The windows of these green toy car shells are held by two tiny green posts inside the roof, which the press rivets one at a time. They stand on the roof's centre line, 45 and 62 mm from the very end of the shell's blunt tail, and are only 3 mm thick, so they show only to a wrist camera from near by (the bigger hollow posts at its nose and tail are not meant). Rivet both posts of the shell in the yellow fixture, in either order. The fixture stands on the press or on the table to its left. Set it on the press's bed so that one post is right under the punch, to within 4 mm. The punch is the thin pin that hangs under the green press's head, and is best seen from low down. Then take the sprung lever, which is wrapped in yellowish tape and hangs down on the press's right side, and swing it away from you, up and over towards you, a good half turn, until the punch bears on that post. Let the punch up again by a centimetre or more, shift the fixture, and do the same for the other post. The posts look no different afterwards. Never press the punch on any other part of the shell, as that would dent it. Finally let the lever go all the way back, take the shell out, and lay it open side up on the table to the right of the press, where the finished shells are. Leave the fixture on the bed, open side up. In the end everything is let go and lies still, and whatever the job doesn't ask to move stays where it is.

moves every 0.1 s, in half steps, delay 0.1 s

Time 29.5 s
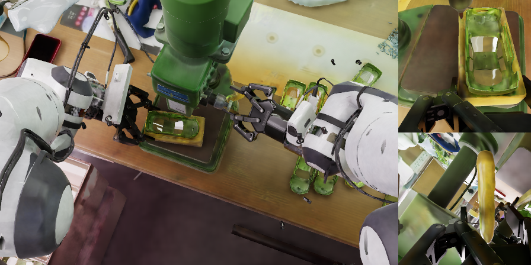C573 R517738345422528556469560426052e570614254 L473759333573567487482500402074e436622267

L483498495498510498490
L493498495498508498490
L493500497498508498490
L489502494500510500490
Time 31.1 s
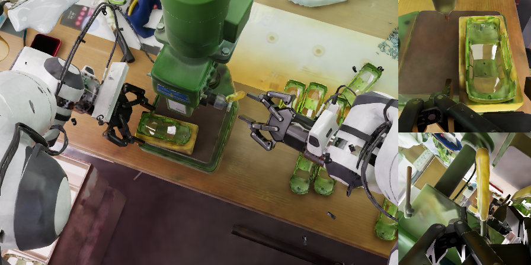C573 R528731338421527556471563428052e576610241 L472755331574564478472500404088e435622267

R536456475509498492500 L539478489498498490500
R536454473509498492500 L537486489498500490500
R536454473511496492500 L533494492497500493500
R530464478509496494500 L521498494499500494500
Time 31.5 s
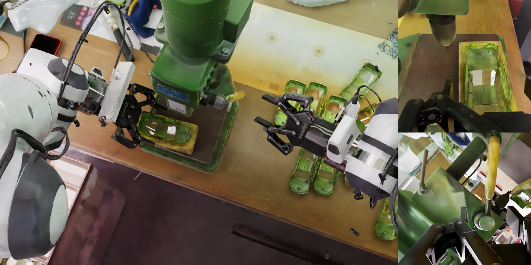C573 R536721332422527556476570433052e581608226 L479751329578559477472500404088e435621266

R523472483505498495500 L514502497
R511488494 L506502499
R502496500
hold
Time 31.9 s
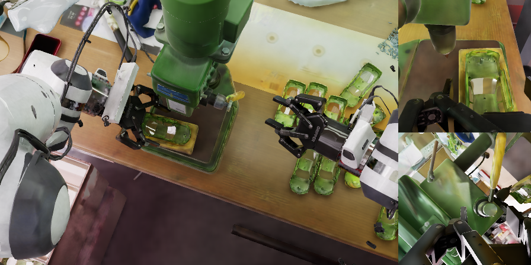C573 R539717330422528556478572434052e583609217 L481751329578558477472500404088e435621266

R498504502
hold
hold
hold
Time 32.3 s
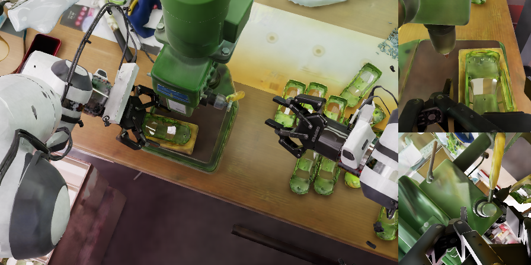C573 R539717330422528556479572434052e583609218 L481751329578558477472500404088e435621266

hold
hold
hold
hold
L500500500500500498460
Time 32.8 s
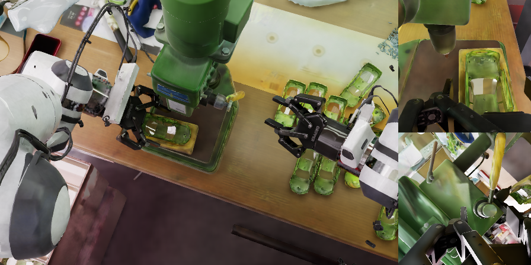C573 R538718330422528556479572434052e583609218 L481751329578558477472500404088e435621266

L500500500500500498460
L498500500498500500460
L498498502500500500460
L498498500500500500460
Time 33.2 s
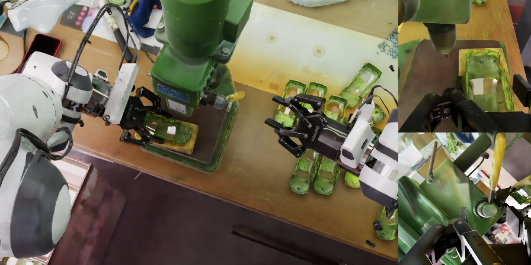C573 R538718330422528556479572434052e583609218 L481751329579557477472500404055e435621266

L498500498500500500460
L500500498500500500460
L500500498500500500460
L500500498500500500460
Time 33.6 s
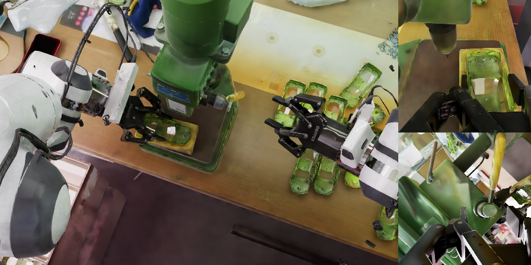C573 R538718330422528556479572434052e583609218 L481751329579557477472500404053e435621266

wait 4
L500494500
L500490502
L500474500
L498464498
L498462480498490500490
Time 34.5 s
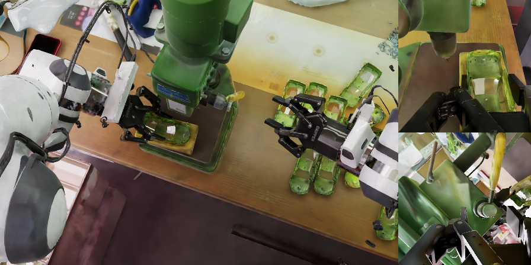C573 R538718330422528556479572434052e583609218 L481747329579558478472500404053e433619262

L500470465498478500490
L507486442502462500490
L513494430502452500490
L544504433500460500490
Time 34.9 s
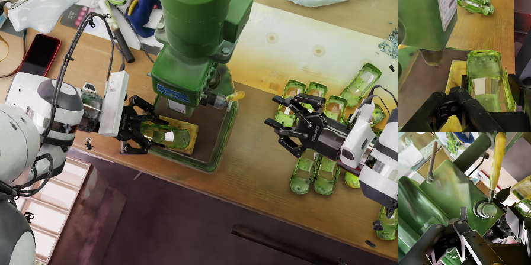C573 R538718330422528556479572434052e583609218 L481743318582557497497499400053e429613249

L576504449502472500490
L600508469502478500490
L602512466500478502490
L599508465500478500490
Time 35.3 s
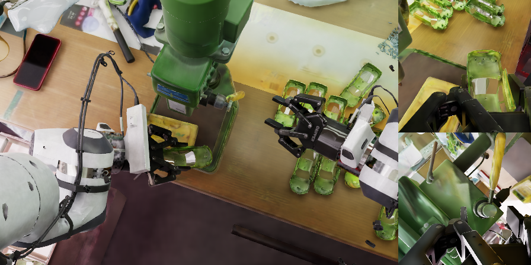C573 R538718330422528556479572434052e583609218 L498745308581557511514499401053e430610239

L602506468502478500490
L601522487500482508490
L601536507497488517490
L605540527494490522490
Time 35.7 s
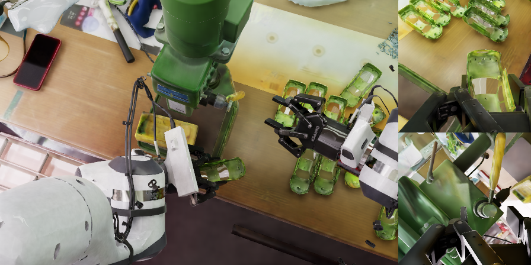C573 R538718330422528556479572434052e583609218 L519749303576562520526500403053e440612240

L603542525494488520490
L589542520495490517490
L577546522497492515490
L545550524498496509490
